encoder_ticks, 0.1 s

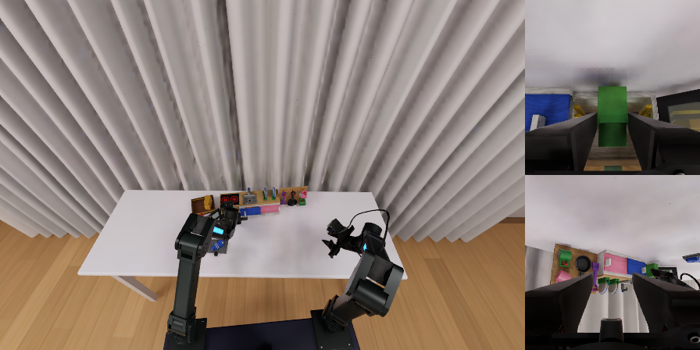R joints -38 87 44 -33 -46 -72, 296 -309 153, 57 49 -66, -66 76 0, 42. L joints -20 130 64 25 -18 -14, 504 127 41, 76 5 -65, -5 100 1, 29. Camera -112 -5 1016, 68 -4 -73, -6 -100 0
1621,3037,2547,1670,1520,1231,42,1819,3528,2771,2330,1845,1886,29

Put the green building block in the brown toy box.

1621,3037,2547,1670,1520,1231,43,1810,3505,2728,2354,1841,1878,16
